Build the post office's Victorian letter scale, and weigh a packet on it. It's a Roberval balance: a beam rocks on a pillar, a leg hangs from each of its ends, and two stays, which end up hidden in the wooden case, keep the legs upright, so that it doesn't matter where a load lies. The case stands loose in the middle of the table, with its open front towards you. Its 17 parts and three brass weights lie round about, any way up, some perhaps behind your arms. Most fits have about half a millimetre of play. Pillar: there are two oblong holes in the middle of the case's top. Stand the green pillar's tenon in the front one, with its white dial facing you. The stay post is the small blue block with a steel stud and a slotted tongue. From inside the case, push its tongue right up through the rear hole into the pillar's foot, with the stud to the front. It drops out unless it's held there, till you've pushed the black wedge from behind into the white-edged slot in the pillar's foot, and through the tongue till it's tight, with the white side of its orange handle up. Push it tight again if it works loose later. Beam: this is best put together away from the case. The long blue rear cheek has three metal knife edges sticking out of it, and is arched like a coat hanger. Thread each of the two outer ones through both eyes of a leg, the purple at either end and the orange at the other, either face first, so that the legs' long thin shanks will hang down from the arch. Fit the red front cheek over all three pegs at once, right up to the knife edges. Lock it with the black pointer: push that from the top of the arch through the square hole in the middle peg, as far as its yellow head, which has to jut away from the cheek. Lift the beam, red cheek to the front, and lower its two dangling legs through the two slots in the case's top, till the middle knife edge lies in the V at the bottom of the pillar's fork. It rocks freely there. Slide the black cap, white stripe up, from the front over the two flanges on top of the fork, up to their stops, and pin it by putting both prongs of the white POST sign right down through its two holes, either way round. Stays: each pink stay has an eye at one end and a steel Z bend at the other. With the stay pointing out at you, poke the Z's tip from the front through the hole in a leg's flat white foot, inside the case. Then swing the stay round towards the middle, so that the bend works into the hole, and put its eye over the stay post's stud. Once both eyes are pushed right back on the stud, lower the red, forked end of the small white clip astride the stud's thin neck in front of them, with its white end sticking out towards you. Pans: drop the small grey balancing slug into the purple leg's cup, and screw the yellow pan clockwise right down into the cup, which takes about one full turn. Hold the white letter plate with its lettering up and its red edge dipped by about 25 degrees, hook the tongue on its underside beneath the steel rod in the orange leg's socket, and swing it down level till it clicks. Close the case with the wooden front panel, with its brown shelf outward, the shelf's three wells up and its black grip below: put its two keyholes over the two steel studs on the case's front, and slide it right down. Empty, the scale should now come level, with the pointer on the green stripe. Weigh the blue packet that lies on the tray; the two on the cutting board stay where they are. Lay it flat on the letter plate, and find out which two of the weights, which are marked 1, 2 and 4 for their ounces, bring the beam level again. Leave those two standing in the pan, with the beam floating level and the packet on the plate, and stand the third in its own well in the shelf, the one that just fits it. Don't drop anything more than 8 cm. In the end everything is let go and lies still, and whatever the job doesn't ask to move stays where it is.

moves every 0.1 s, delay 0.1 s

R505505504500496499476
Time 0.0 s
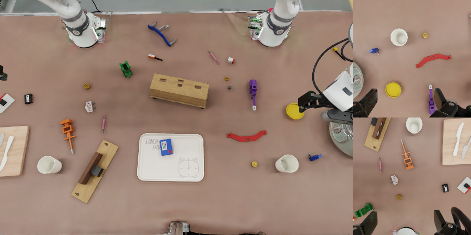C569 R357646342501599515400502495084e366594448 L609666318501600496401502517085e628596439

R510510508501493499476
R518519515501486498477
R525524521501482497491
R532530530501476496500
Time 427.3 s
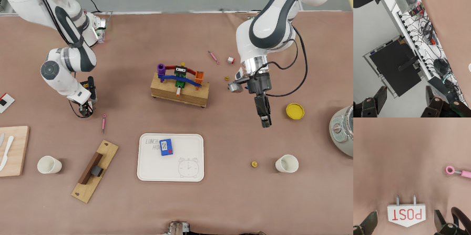C569 R385757363500600500527500404084e378600433 L576678310518529406545582534060e622593450

R500508501
R500507500
R500504500
R500502499
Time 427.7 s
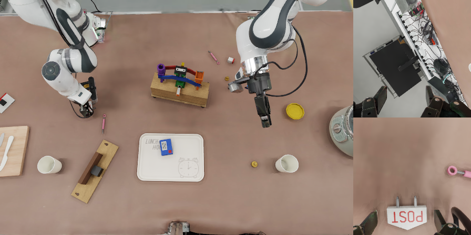C569 R385759363500600500527500404084e379601432 L576678310518529406545582534060e622593450

hold
hold
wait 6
R500501500500500500460
R500500500500500500460
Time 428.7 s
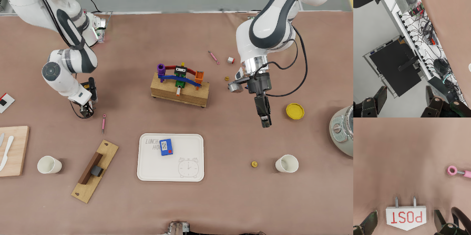C569 R385760363500600500527500404083e379601431 L576678310518529406545582534060e622593450

R500500500500500500460
R500500500500500500460
R499501503501500500460
R499501503501500500460
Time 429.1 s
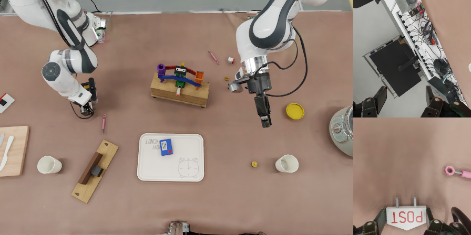C569 R385759362500600499527499404059e379602431 L576678310518529406545582534060e622593450

R499501503501500500460
R499501503
R499501503
R499501503
R499501503
R499501503
R499501503
R499501503
R499501503
R499501503
R499501503
R499501503
R499501503
R499501503
R499501503
R499501503
R499501503
R499501503
R499495503
R499490503
R500483504
R501475504
R508464505498498503490
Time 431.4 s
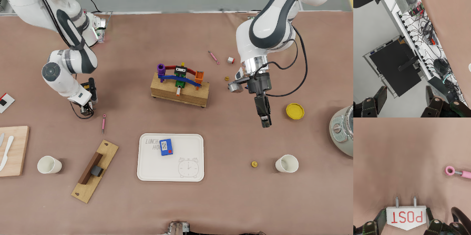C569 R385759363501600500527500404059e379601433 L576678310518529406545582534060e622593450

R515454506495496505490
R527444509491495508490
R537438515489494510490
R544433521487493511490
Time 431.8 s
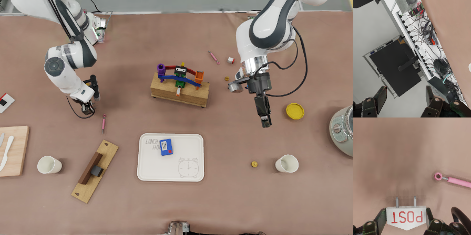C569 R390750360495600495532497405059e378598439 L576678310518529406545582534060e622593450

R546430523485492512490
R547428522484491512490
R547428521483490513490
R548429519482490514490
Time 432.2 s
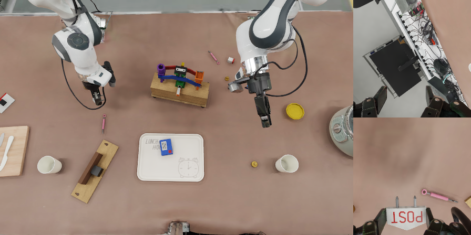C569 R406733364483597481542490410059e374593454 L576678310518529406545582534060e622593450

R548430517480490515490
R551431513479490516490
R553433510478489516490
R556436507477488517490
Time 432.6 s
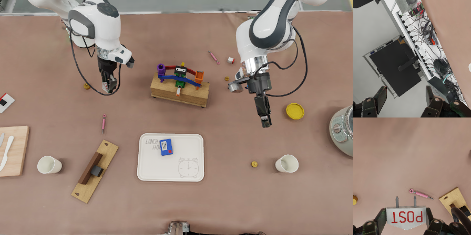C569 R422715370472589464555484418059e372591466 L576678310518529406545582534060e622593450

R559439506476488517490
R562444505475488517490
R567449504475487517490
R573459503475486518490
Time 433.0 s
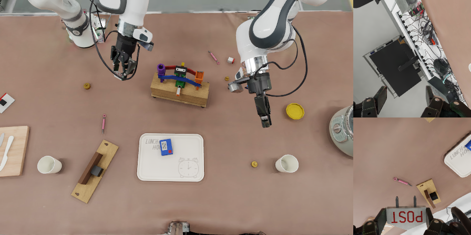C569 R442696375463571440571480433059e377591468 L576678310518529406545582534060e622593450

R578466502475486518490
R581476502474486518490
R583481502474486518490
R584488503474486517490
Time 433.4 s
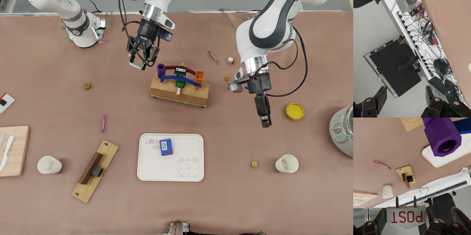C569 R463687378462547420585484450059e390595462 L576678310518529406545582534060e622593450

R585491503474486517490
R581495504475486515490
R577496505476487514490
R569497505478488512490
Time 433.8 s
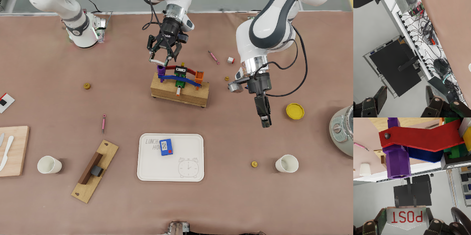C569 R482687380467524409593493465059e407602455 L576678310518529406545582534060e622593450

R562495504480489511490
R549498502484491508490
R538500500487493505490
R526500499490495502490
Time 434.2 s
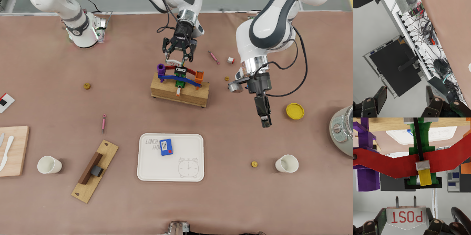C569 R497692382474508404597500474059e420613453 L576678310518529406545582534060e622593450

R518499498492496500490
R514493499493496499490
R513493499494496498490
R513493499495496498490
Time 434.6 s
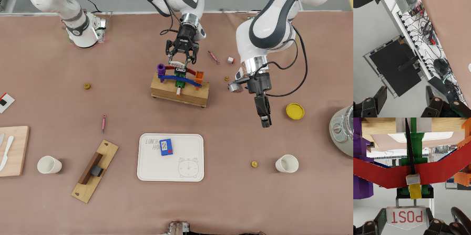C569 R499694382474504403597502475059e424616452 L576678310518529406545582534060e622593450

R513493499495496498490
R513493499495496498490
R513493499495496498490
R513493499495496498490
R511493500495496498490
R508494500496497498490
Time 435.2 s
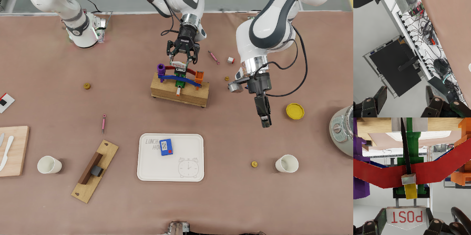C569 R501693382476502403597502476059e425617452 L576678310518529406545582534060e622593450

R504495501498498498490
R501496500
R500496499
R500496499
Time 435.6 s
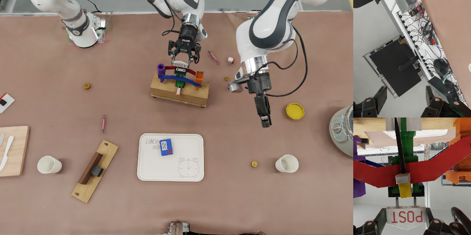C569 R502693382478501403597502478059e426618453 L576678310518529406545582534060e622593450

R500496499
R500496500
R500496500
R500496500
R499497500
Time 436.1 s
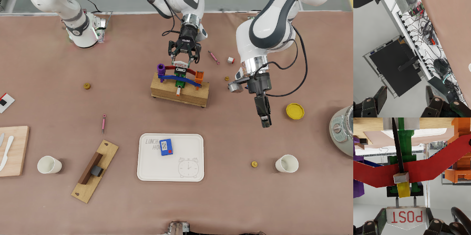C569 R503693382478500402598500478059e426618453 L576678310518529406545582534060e622593450

R499497500
R499497500
R499497500
R499497500
R499497500
R499497500
R499497501
R499499499
R499500498
R499501498
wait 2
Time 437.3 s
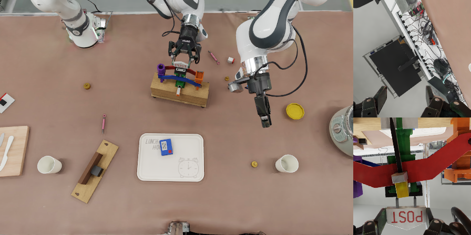C569 R503693381478500402598500478059e425617453 L576678310518529406545582534060e622593450

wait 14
R500501500
R500502500
R500504500
R500505500
R500506500
R500507500
R501506500
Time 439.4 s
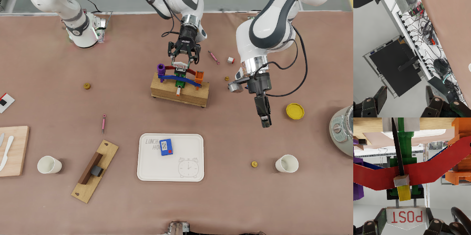C569 R502694381479500402598500479059e425618453 L576678310518529406545582534060e622593450

R501505500
R501504499
R501504499
R501504499
R501504499
R501504499
R501504499
R501504500
R501504500
R501504500
R501503500
R501503500
R501503500
R501502500
R501502500
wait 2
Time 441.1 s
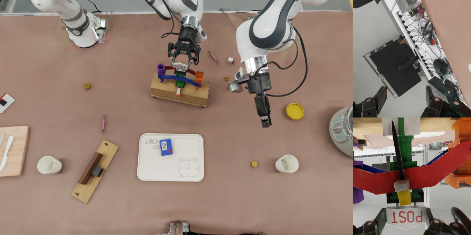C569 R502695381479500402598500479059e426618453 L576678310518529406545582534060e622593450

hold
hold
R500497500
R499496500
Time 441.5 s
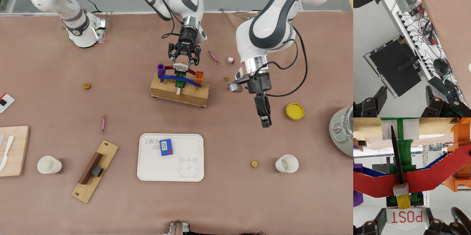C569 R503696381479500402598500479059e426619452 L576678310518529406545582534060e622593450

R499497501
R499497501
R499498501
hold
R499499500
R499501500
R499503500
R499505500
R499507500
R499507500
R499507500
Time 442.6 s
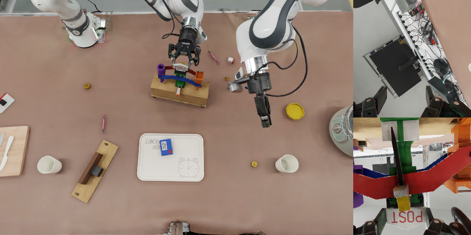C569 R503697381479500402598500479059e427619452 L576678310518529406545582534060e622593450

R500505500
R500503500
hold
hold
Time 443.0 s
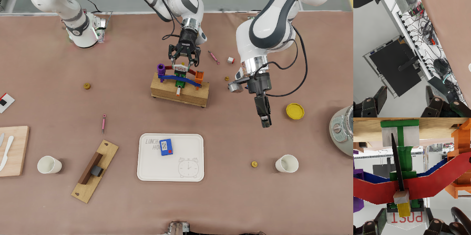C569 R503698381479500402598500479059e427620452 L576678310518529406545582534060e622593450

hold
R500500501
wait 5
R500500501500500500514
R500500501500500500510
R500500500500500500510
R500500500500500500506
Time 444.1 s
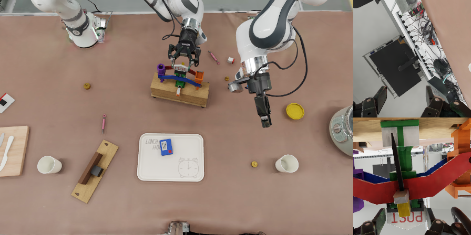C569 R503698381479500402598500479066e428620452 L576678310518529406545582534060e622593450

hold
R498500498
R498500498
R498500498
R498500499
R498500499
R498500499
R498500499
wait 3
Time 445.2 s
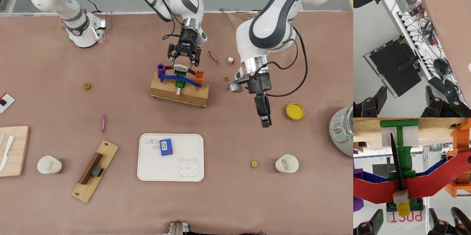C569 R503698381479500402598500479069e428620453 L576678310518529406545582534060e622593450

R500500505
R501500509
R501500510
R501501513
R501501514
R501502514
R501502514
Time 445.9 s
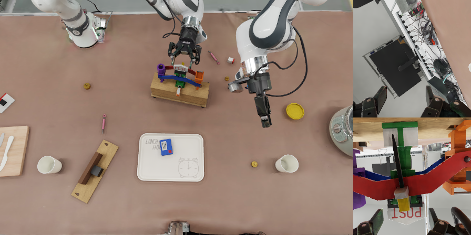C569 R503698384479499402598500479069e428620454 L576678310518529406545582534060e622593450

R502502514
R501502511
R501502508
R500502505
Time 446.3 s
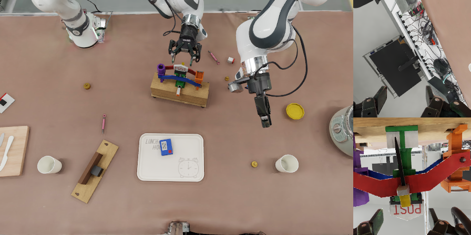C569 R504698386480499402598500480069e428620455 L576678310518529406545582534060e622593450

R500502504
R500502504
R500502504
R500502504
R500501503
R501501502
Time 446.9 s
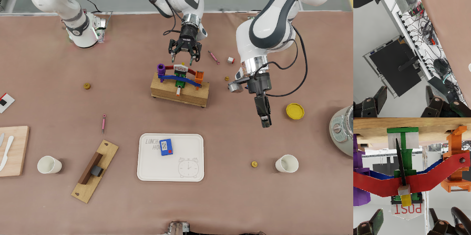C569 R504698387479499402598500479069e428620455 L576678310518529406545582534060e622593450

hold
hold
R500501507501502499491
R501501515501503498491
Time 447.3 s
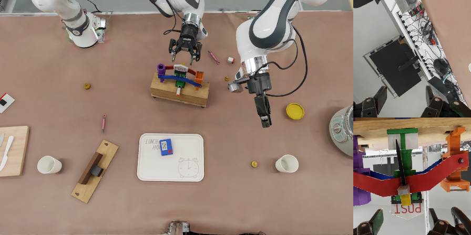C569 R504698388478500402598499478069e429621455 L576678310518529406545582534060e622593450

R500500520502507494491
R499500522502510490500
R496501520503515486500
R494502517504518483500
